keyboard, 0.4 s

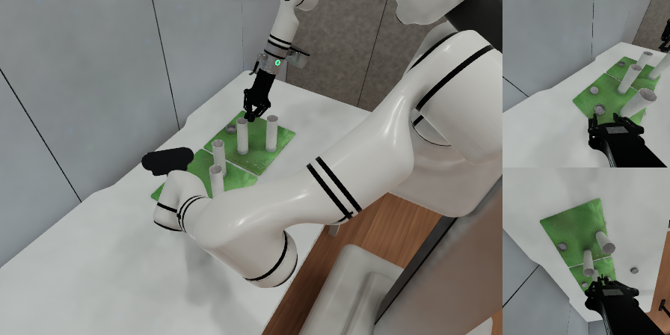R -5 585 739, -35 90 -27, 63 1 -78, 13. L -166 675 524, -15 77 62, 97 0 23, 47. Camera 747, 0 73 68, 100 0 0

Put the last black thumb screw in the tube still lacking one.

R> a12 r4 w15 k1 e1 j1 x13 L> a2 f4 w2
